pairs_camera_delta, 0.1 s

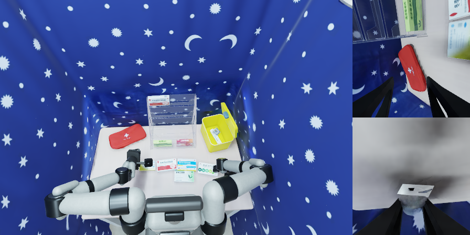R 369 370 1313, 43 58 69, 23 -81 53, 28. L -224 211 1186, 12 -24 96, -7 97 25, 50. Camera 1321, 0 -55 -84

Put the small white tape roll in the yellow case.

R: position x=-11 y=-22 z=-21 rotation rx=+0.9 ry=+0.3 rz=+1.5 grip=-4 | L: position x=+0 y=+0 z=+0 grip=-1
